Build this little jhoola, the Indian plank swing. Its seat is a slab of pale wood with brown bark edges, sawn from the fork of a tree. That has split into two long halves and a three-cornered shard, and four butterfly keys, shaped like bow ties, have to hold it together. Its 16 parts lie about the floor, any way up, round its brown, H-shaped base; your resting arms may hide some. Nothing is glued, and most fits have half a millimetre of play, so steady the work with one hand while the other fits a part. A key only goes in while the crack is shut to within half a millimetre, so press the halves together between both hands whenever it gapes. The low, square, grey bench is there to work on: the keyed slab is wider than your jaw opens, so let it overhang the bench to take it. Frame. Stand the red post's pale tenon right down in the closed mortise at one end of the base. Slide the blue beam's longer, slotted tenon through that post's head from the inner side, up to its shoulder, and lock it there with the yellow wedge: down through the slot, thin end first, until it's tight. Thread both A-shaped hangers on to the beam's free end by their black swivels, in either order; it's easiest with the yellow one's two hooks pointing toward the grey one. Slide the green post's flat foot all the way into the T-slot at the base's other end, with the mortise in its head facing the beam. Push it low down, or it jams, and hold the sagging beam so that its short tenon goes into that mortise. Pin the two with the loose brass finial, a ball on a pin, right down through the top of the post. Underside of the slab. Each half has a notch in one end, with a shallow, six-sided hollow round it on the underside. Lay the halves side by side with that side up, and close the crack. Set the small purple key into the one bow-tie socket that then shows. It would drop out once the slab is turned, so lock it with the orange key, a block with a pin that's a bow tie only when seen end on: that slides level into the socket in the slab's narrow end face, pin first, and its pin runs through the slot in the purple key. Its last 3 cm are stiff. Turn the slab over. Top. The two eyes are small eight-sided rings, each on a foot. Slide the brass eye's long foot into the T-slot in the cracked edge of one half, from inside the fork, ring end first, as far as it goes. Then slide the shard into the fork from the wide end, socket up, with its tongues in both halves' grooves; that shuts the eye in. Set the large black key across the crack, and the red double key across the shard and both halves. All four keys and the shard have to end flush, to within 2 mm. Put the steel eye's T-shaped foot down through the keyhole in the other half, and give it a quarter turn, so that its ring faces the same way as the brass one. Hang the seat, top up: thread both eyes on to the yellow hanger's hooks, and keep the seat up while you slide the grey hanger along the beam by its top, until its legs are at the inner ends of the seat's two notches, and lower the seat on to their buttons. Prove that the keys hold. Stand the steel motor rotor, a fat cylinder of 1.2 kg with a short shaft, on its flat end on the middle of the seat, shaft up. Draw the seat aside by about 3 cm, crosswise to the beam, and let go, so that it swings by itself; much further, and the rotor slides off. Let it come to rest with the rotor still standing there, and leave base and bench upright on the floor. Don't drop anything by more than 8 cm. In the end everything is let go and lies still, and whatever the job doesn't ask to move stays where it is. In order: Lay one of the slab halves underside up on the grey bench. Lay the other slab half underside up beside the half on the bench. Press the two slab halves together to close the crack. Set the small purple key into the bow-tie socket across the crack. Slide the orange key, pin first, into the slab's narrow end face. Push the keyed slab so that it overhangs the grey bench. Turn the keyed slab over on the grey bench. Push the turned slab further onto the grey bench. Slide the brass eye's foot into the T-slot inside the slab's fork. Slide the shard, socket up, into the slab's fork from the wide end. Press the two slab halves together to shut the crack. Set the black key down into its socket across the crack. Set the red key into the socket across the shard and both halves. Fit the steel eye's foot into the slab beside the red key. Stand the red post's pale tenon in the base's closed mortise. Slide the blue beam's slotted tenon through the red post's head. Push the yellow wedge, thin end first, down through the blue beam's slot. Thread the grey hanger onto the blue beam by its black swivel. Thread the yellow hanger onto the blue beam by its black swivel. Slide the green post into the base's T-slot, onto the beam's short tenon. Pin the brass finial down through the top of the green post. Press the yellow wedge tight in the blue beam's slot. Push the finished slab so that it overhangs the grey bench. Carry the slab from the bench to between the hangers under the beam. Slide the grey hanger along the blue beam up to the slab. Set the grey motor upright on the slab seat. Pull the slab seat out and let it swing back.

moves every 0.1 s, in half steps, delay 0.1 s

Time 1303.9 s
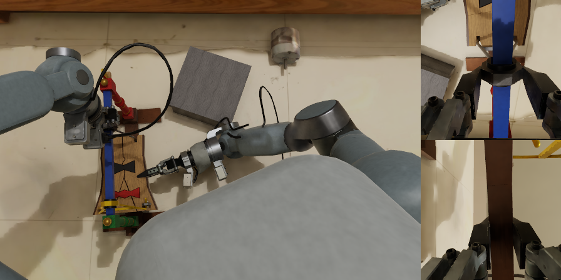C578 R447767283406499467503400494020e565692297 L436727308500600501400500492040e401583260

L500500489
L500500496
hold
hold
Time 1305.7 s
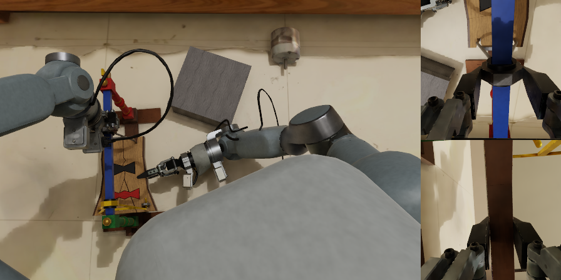C578 R447769282406496467503400501030e563693295 L436727306500600500400500492040e404580261

R541506509501500498507
R548508509
R529506502
R520502499
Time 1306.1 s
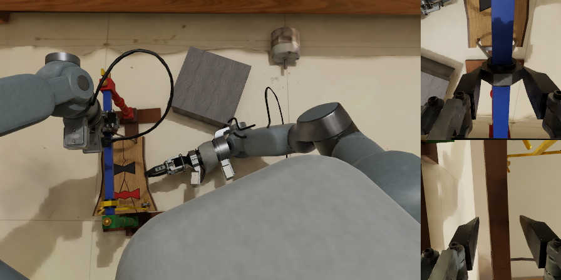C578 R453769284405497468503400502044e567692296 L436727306500600500400500492040e404580261

R523504500
R526506503
R523506502
R519504501
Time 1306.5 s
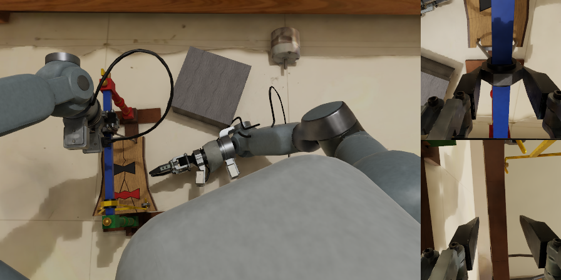C578 R456769285405496468503400502044e569692297 L436727306500600500400500492040e404580261

R519506501
R519506501
R519506501
R513506499
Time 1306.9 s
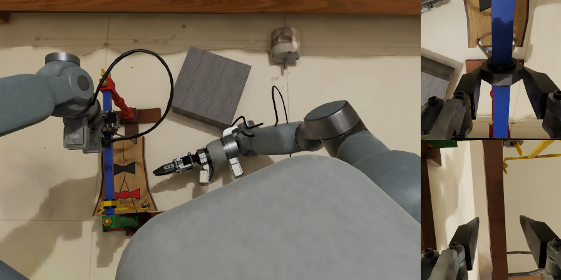C578 R459769286405496468503400502044e571691297 L436727306500600500400500492040e404580261

R507504498
R503504497
R505504498
R505504498
R505504498
R503504499
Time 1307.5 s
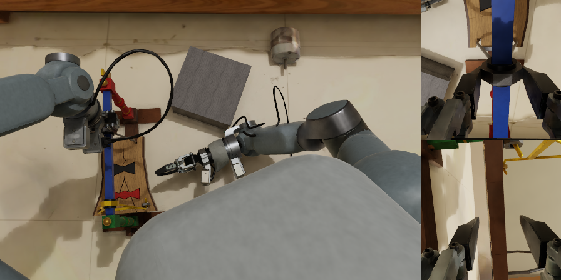C578 R460769285405496468503400502044e572691297 L436727306500600500400500492040e404580261

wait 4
R527490508502502494500 L500500500501500498517
R555480514506506489500 L500500500501500498517
R568466523507508488500 L500500500500500500515
R533468510502504494500 L500500500500500500506
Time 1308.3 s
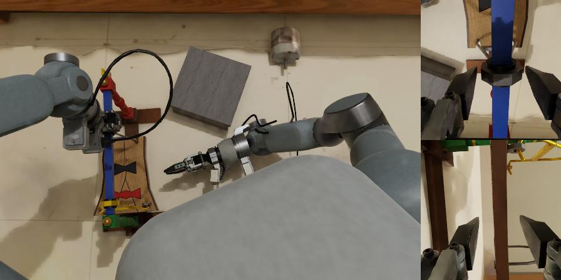C578 R469769287405504470496400498044e582687300 L436727306500600501400500492053e404580261

R527464508501504496500 L500482500500502500505
R543468516503506491500 L500464500e511466487
R567468527505508487500 L499454502e513458481
R535474515504504495500 L496472500
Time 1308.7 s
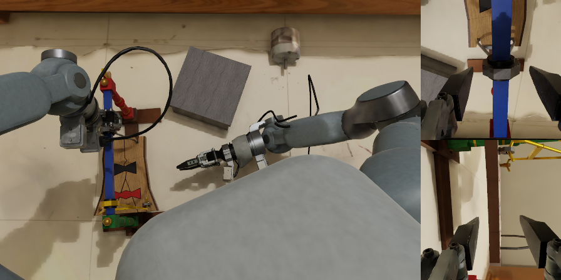C578 R479764290404512473488401496044e597678303 L436722306500600500400500492059e404577259

R529474513505504493500 L484486492500500489513
R545476523507506486500 L471490481499500480513
R564474535506508483500 L456486481501498479509e461498439
R534478519503506493500 L476490491500498487500e493486474
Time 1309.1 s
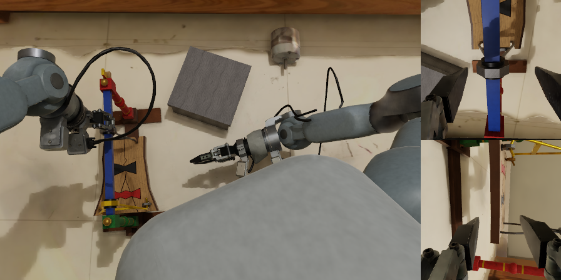C578 R489761294405522478479403492044e608669304 L433719304510600500401510494070e400575251

R529480519505506491500e542466490 L470498489500500487512
R544484531508508484500 L468502484501502481512
R563484543510510480500 L455504479499498478509e472512460
R556482540508510479506 L461508479500500477510e485508477
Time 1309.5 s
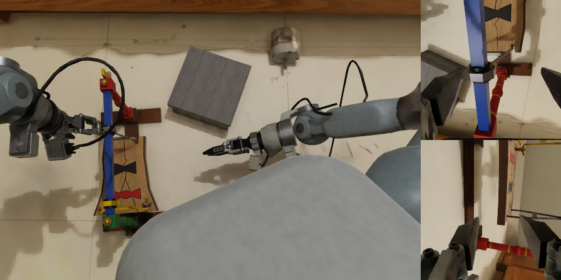C578 R498759299407533484468406489044e618659303 L428718300522598500403522495081e394577243

R552482545510510480506 L453510476500500477508
R547482545511510483500 L453512476499498478506
R550484544509510482500 L460518476499498478510e489520496
R552484545510510480500 L464520476500500477509e499516515
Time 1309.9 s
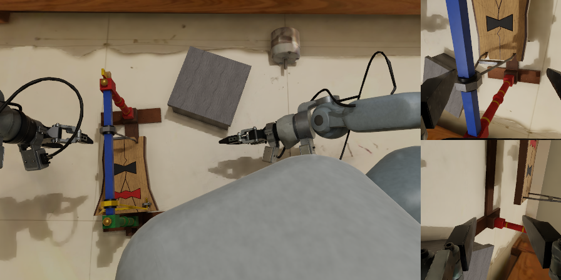C578 R510758307413548493453413485049e627647301 L421719296539592500408539496090e390581238

R549484546510510480500 L460524470499500480506
R547484545510510480505 L460528470499500480506
R549484546510510480505 L466530470499500478500e493538523
R550484544511510483500 L466532472499500478500e498540533
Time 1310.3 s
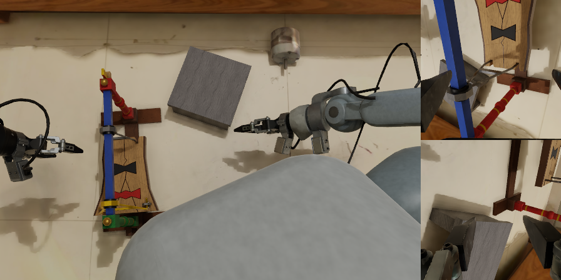C578 R522757316421562502439423484052e633637298 L416723290554584500416554498099e388587239

R549486546511510483500 L462534464499502480500
R553490547510512478500 L461536466499500478500
R548488548510510480500 L465534468499500480500
R543492546509510482500 L477522483499500491500
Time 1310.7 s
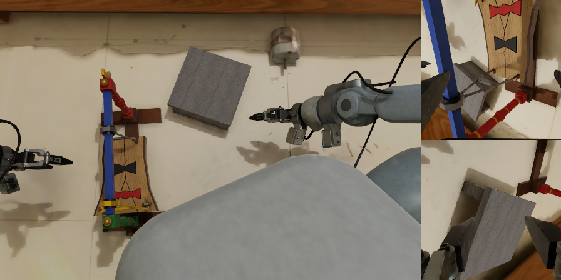C578 R534756325432572513427434483054e636629294 L410729284567574499426567499101e386596243

R547498552510510478500 L488510498
R541498550510510480500 L499500504
R537504554511510483500
R537512556511510481500
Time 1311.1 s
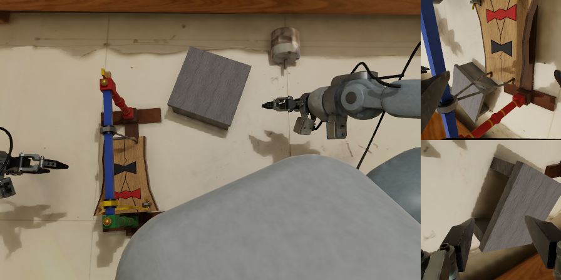C578 R544756334445581522416447485054e638626293 L408730282569572499428569498101e386600244

R535514556510510480500 Le505500510
R528516557510508480505e495524502 Le505500510
R526524563510510480505e491534507
R528530557510510480500
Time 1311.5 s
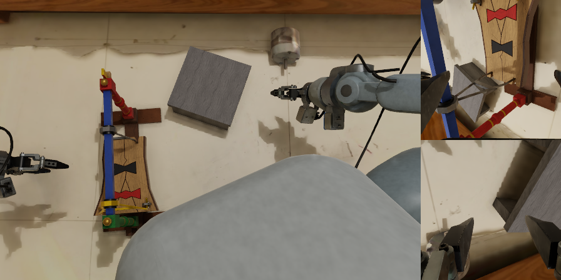C578 R552760346460586531408462488057e637629294 L408731283569572498428569499101e386600245

R523534558509510482500
R520538561509508482500
R516538566511508481500
R510520542506506489500
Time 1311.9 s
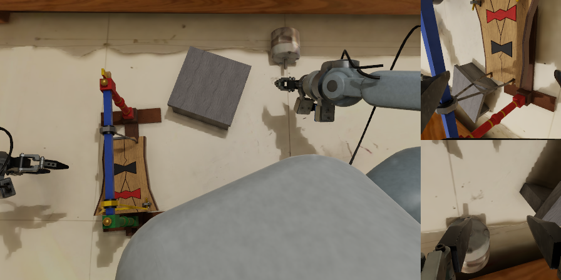C578 R557768356475589539403476492059e633637297 L408731282569572498428569499101e386600245

R507522539505506491500
R516532553508508484500
R513536558508508484500
R508524541506506489500
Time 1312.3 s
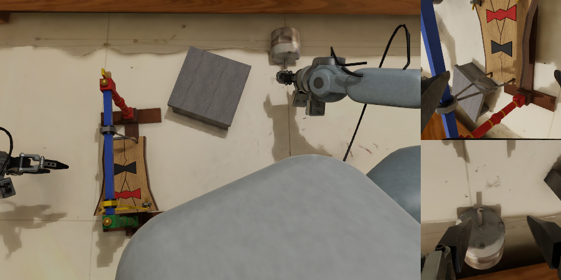C578 R560774365486589544401486496059e628644301 L408731282569572498428569499101e386600245

R510518536505504491500
R508520531503504491500
R508518531503504491500
R505514526503504493500
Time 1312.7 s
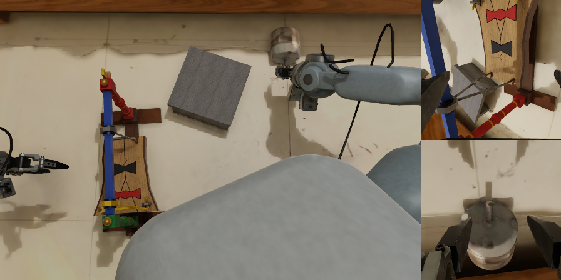C578 R562779372493588547400493499059e623649304 L408731282569572498428569499101e386600245

R505512521504502495500
R502508518504502495500
R503508514
R501508515501502496500
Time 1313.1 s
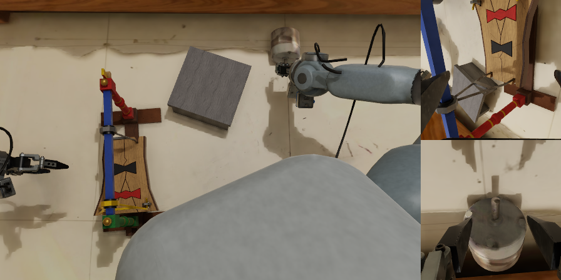C578 R563781375498587549400497500059e621652305 L408731282569572498428569499101e386600245

R503506516
R499506515501502496500e490516498
R500504511e495514496
R497502503
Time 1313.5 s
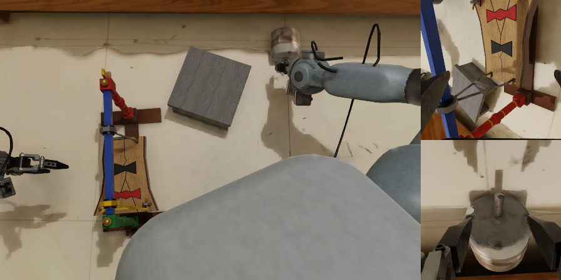C578 R564782378501587550400500502059e619654306 L408731282569572498428569499101e386600245

hold
hold
hold
R500518506500500500484
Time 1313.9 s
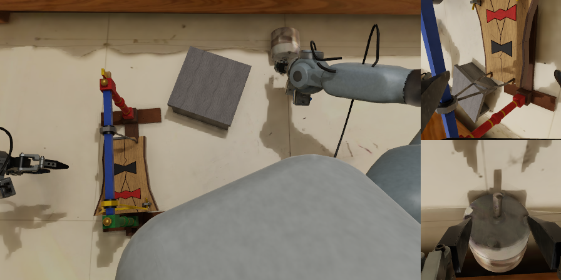C578 R564782378501587550400500502059e618655306 L408731282569572498428569499101e386600245

R501530513500500500484
R500526511500500500488
R503522510500500500490
R501522509500498500492
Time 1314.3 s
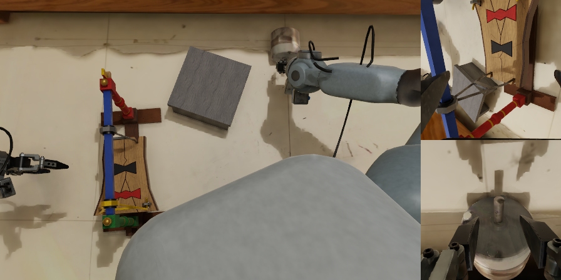C578 R564787381501586550400500502043e616658306 L408731282569572498428569499101e386600245

R499522508500498500495
R500514504
R499512504
R499514504
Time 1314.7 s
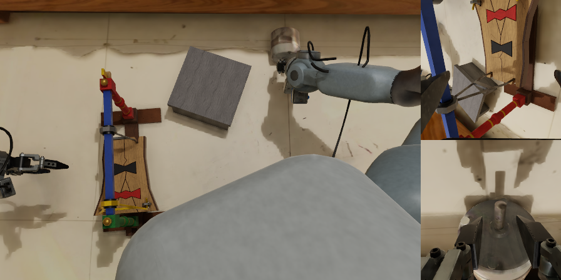C578 R564790382501586551400500501037e614660307 L408731282569572498428569499101e386600245

R498514506
R500514506
R500512504
R497506501500500500483
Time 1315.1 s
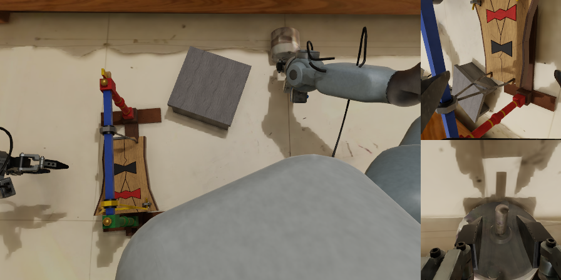C578 R564792384501586551400500501037e612661307 L408731282569572498428569499101e386600245

R498502499500500500483
R496502499500500500488
hold
hold
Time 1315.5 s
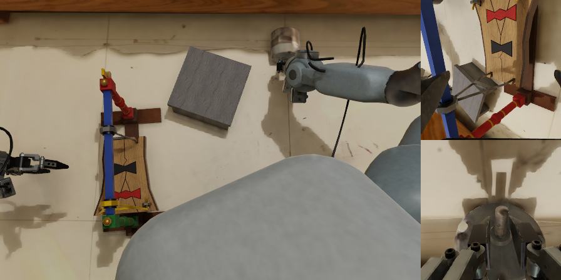C578 R564793384501586550400500501021e612662307 L408731282569572498428569499101e386600245

hold
hold
R500500500500500500480
R500500500500500500480
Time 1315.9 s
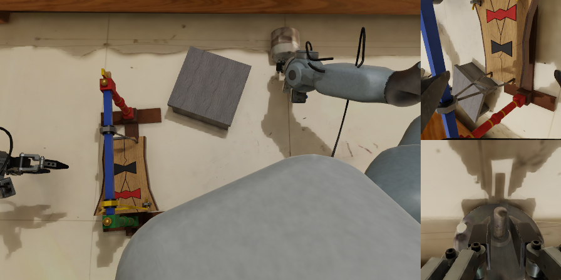C578 R564793384501586550400500501016e612662307 L408731282569572498428569499101e386600245

R500500500500500500489
R500500500499500502490
R498500499499500502490
R498500499500500500490
